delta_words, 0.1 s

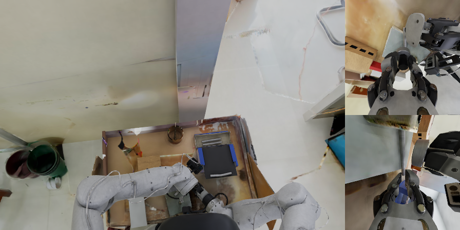R 86 1249 161, -60 42 68, -28 -91 32, 9. L 34 1200 133, 1 100 -1, 68 -1 -73, 25. Camera 1280, 0 93 38, 100 0 0

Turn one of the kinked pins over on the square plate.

R up 45 near 6 tipnear 4 cw 1 tipright 2 close 4 L left 41 up 10 away 10 ccw 5 close 24
